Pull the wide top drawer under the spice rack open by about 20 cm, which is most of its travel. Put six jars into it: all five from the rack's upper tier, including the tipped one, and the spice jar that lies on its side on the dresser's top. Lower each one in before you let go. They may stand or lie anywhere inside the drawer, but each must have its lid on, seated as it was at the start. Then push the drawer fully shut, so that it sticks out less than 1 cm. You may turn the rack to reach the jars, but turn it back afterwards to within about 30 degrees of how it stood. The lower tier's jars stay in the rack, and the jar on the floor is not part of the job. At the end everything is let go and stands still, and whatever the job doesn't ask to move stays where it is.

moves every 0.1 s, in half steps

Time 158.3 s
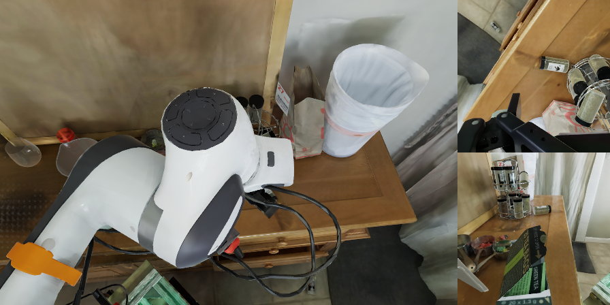C561 R510641304519596520430499572087e442593186

R520522510
R538544519
R572580534502498501500
R598606543
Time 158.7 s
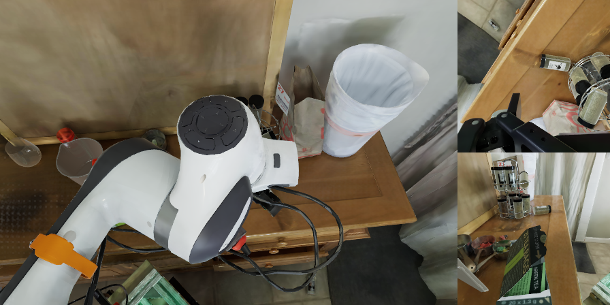C561 R514648307519596521430498572087e444590189

R620624545501496502500
R629634545499494502500
R632636540501492502500
R634636534503490503500
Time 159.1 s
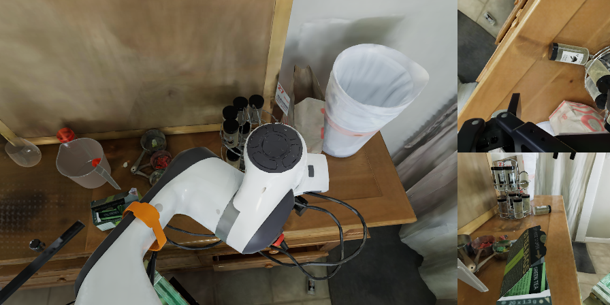C561 R531668313517596523429496570087e454582202

R635636522505486504500
R634636512507484504500
R632636495511482505500
R629634483514480508500
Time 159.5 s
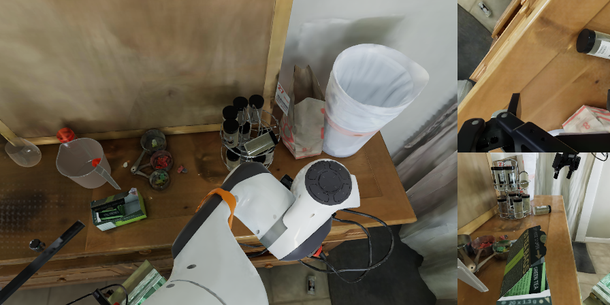C561 R550688313512595528424491565087e471576217

R620624464518476509500
R586586472513480506500
R583574469513478506500
R562546486512482501500
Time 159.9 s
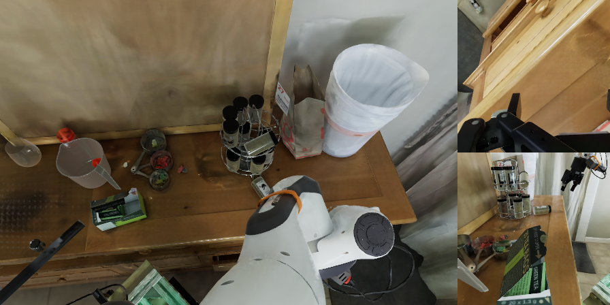C561 R563704305504594535420482557087e485576227

R564552470517478505500
R552542475514482504500
R562560448518474509500
R545588448525466513500
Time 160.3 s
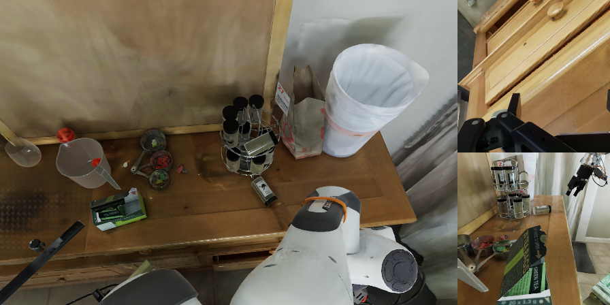C561 R569713298497591542415475547087e492578233

R538576461522470510500
R530604458528464512500
R498626477531458515500
R475650487536452518500
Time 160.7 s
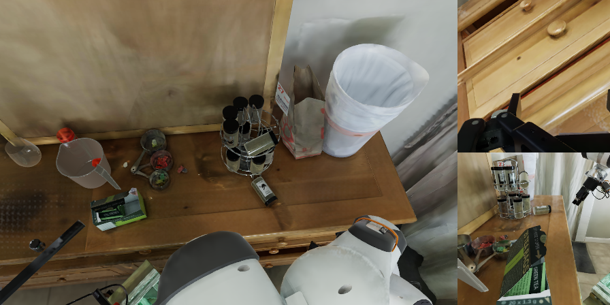C561 R568728291480583553411462526087e505584243

R459662497536452518500
R450664509536454518500
R457638519531462515500
R467612524528470512500
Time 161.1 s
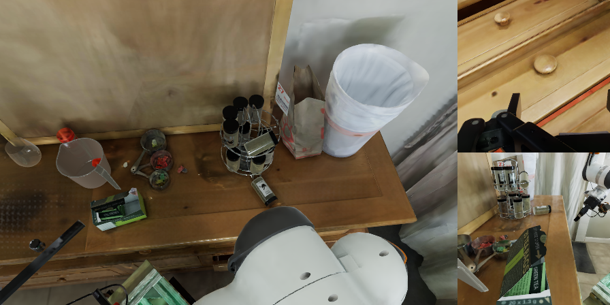C561 R559748289462572557412452502087e522597253

R489566524519482505500
R506530522514490502500
R518502519511496499500
R520488518511500499500
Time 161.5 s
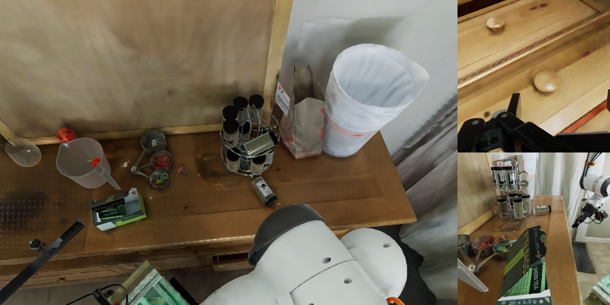C561 R556758290454568557414449492087e530607257

R517484515509500498500
R513486512509502498500
R510490509507502498500
R505492505
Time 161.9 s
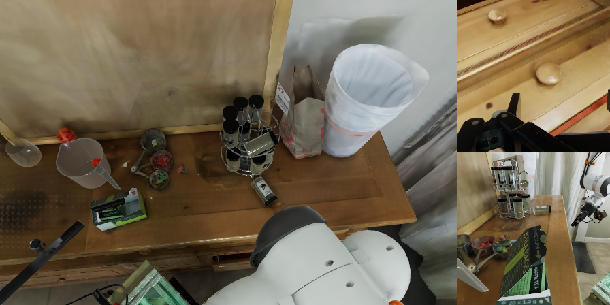C561 R558757291455567559414450491087e530607257

R501494504
R499496504
R497496503
R498496501
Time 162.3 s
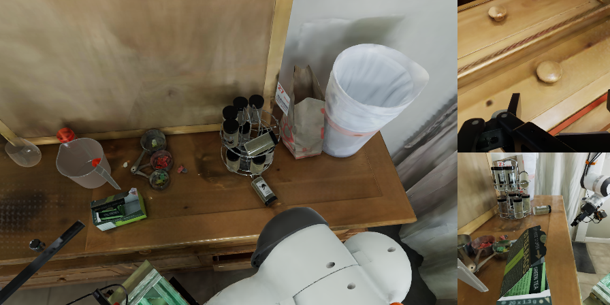C561 R558757292455566560414450491087e530607256

hold
hold
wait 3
R497500497
R497502497
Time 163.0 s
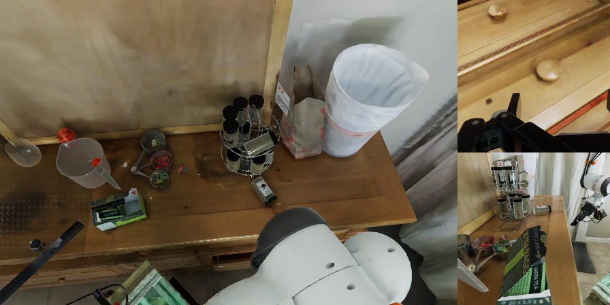C561 R558756292455566560414450490087e530607256

R497502497
R499500498
hold
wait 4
R502504499
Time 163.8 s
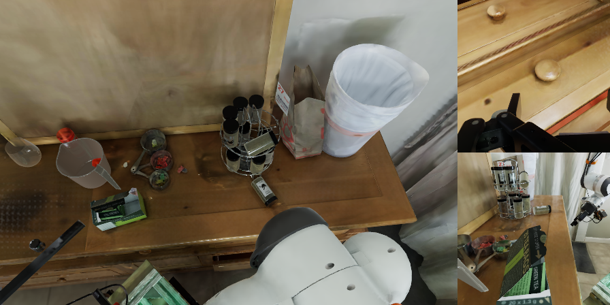C561 R558756292455566560414450491087e530606256

R491520512498500499481
R481538524498500499481
R466560542498498501484
R456580554498496501494
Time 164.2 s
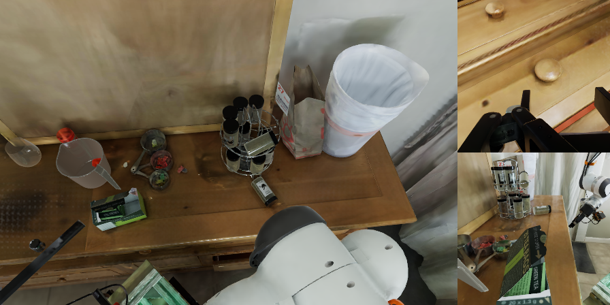C561 R555758295456566561414450492067e530607257

R454590554
R459592551
R474578543
R486566536
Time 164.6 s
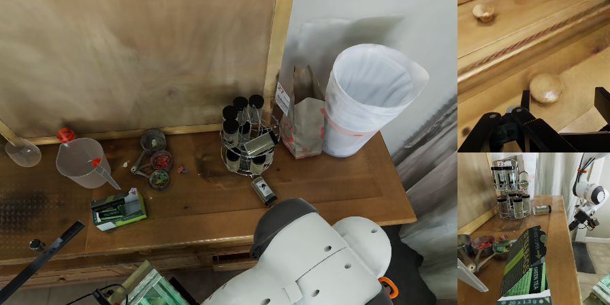C561 R548767302455566560414449492067e532613262

R494554531
R494550529
R498540524
R499534518
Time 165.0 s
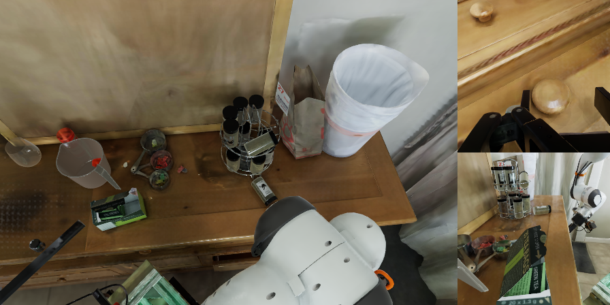C561 R546771305455566560414449492067e533616264

R503528513
R504526509
R504524509
R502522509
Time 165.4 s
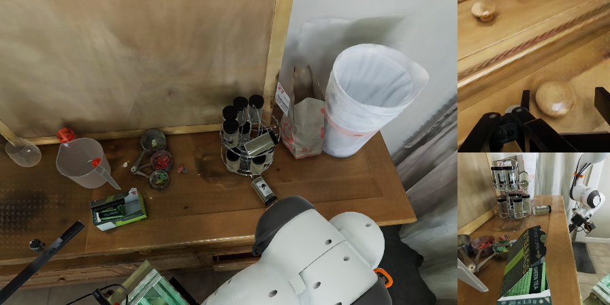C561 R547772305455566560414450491067e533617265

R500518506500500500460
R499512504500500500460
R500504500500500500460
R501498498500500500460
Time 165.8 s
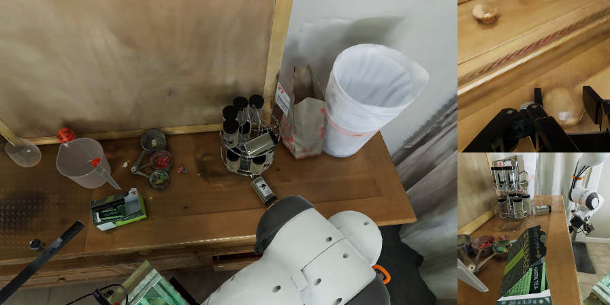C561 R546775306455566559414450491044e534620266

R502494499500500500460
R500494500500500500460
R500494500500500500460
R500494500500500500460
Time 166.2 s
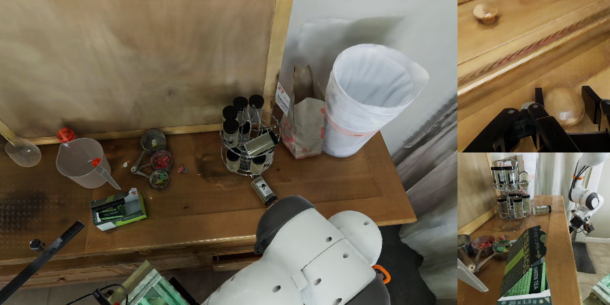C561 R546775306455566560414450491043e534620266

R500494500
R500494500
R500494500
R500494500
R500494500
R500494500
R500494500
R500494500
R500494500
R500494500
R500494500
R500494500
R500494500
R500494500
R500494500
R500494500
R500494500
R500494500
R500494500
R503494472
R506494446
R510494411
R512494379
R515494355
R516494343
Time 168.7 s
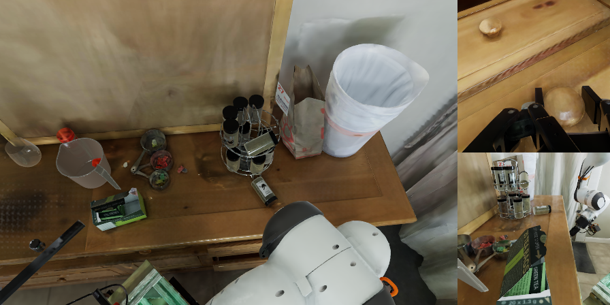C561 R548775296455566560414450491043e536619262

R516492343
R516492349
R517492355
R515492361
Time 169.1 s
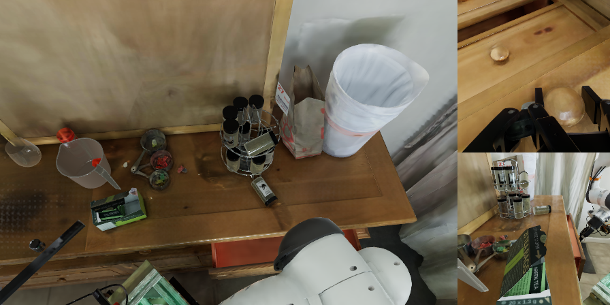C561 R550775277455566560414450491043e540619255

R515492363
R514492365
R513492375
R513492385
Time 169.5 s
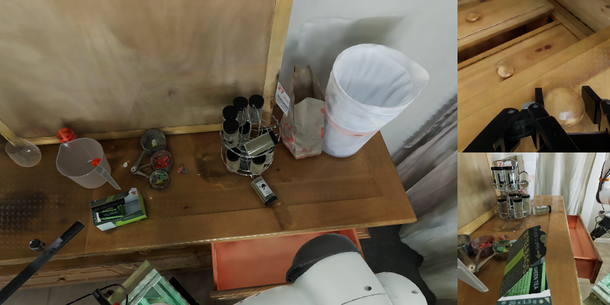C561 R551775260455567559414450491043e543620249

R510492418
R506492448
R504492470
R503492482
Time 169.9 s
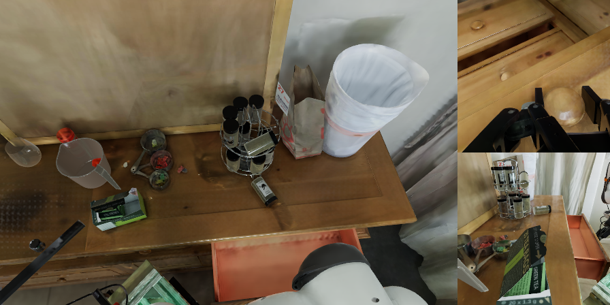C561 R552775254456567559414450492043e545620246

R503492482
R503492482
R503492482501498502516
R503492482501498502516
R502492486501500502516
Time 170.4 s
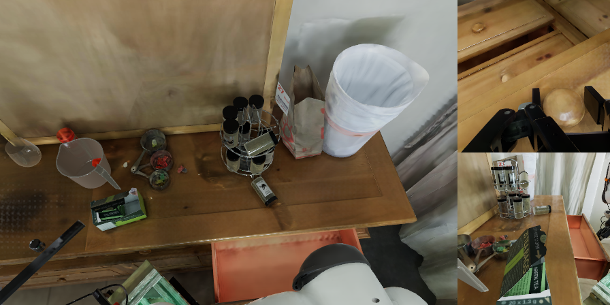C561 R553775252455568559414451491053e545620246

R500492494503500503510
R492492506
R489496511
R491498512
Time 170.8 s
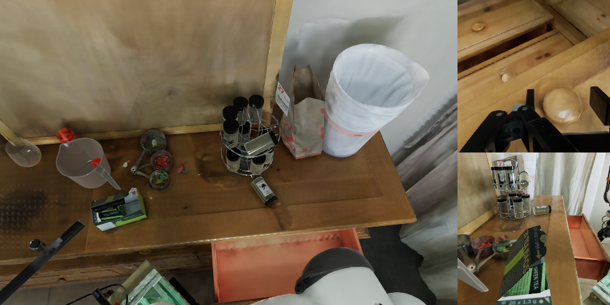C561 R553774251455566560414450491059e545621245

R493500511
R494500509
R496500507
R497500503
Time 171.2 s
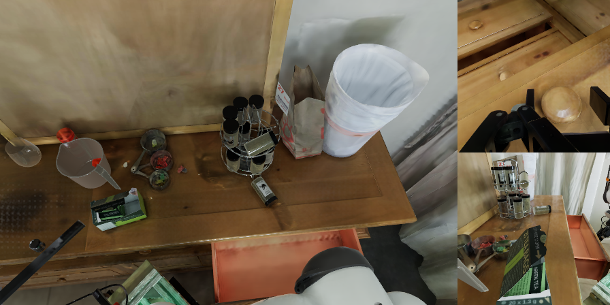C561 R552774252454566560414449490059e545620245

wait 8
R512476487
R524452473
R526408459
R525368453
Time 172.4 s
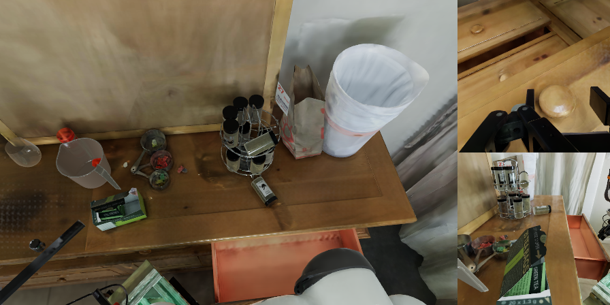C561 R554770247453567558414449490059e543617243

R511334474499502496500
R496314499500502494500
R475314547497498489500
R460320586494494486500
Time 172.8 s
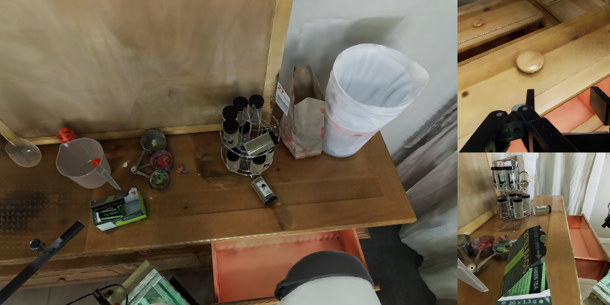C561 R557751244455569556413451491059e533602240

R447338618488492482500
R441354633485490479500
R439362639485490477500
R440366637488492476500
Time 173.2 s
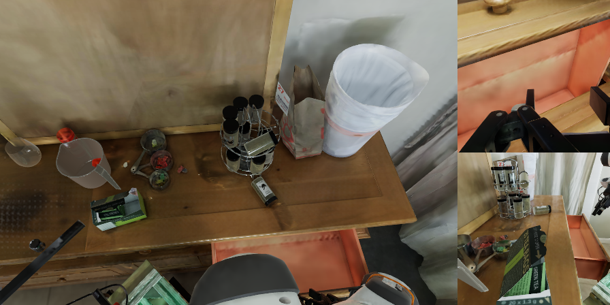C561 R550728266457578546410458488059e505582234

R445368632488492476500
R449370627488492476500
R451372626486492475500
R456374625486494475500
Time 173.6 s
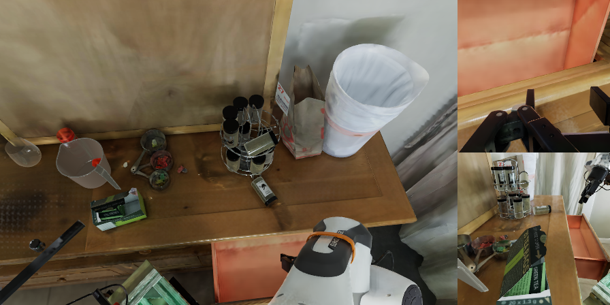C561 R542710287463585537407467485059e485576222

R456378625486494475500
R458382623485492477500
R464382625485492477500
R467384628483492479500
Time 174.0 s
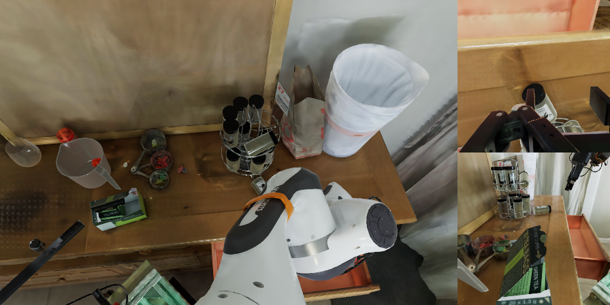C561 R534693307473592529404478482059e475576217

R469384630482490481500
R467384630481490485500
R466384632479490486500
R470388633479490486500
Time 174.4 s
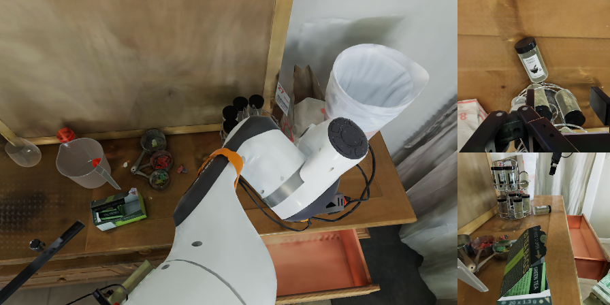C561 R527675326483596521403488478059e473576219

R473392638477490485500
R474398642475490485500
R475398645475490485500
R477398647475490487500
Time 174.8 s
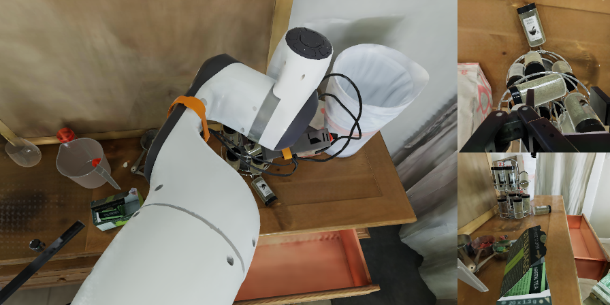C561 R520658345492599512404496473059e476576229

R479404646476490487500
R481408646476492487500
R494462614480494490500
R502514585485498496500
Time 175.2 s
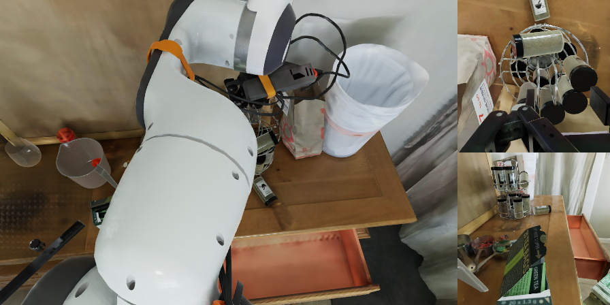C561 R515646363500600505405502468059e482579244

R512534549487500501500
R516530523489502501500
R516512511492502500500
R511498505494502500500
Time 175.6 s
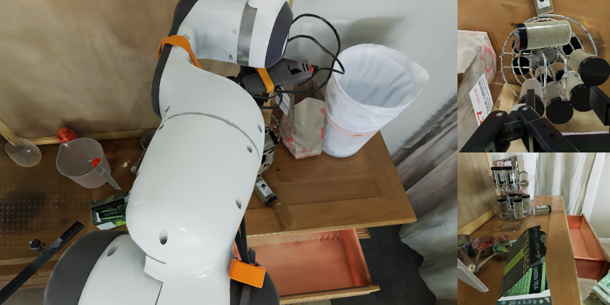C561 R516651368500600502405501468059e485581251

R508492502
R506494500
R508498502
R505504504
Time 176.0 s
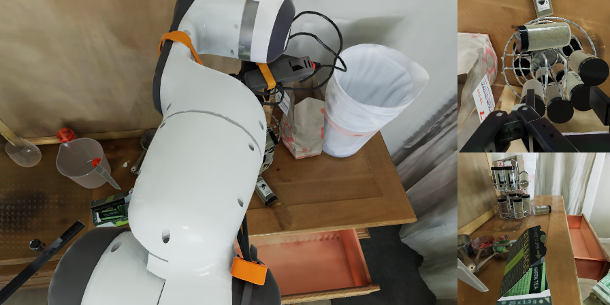C561 R516649367500600500405500469059e486582252

R503506503
R501504502
hold
hold
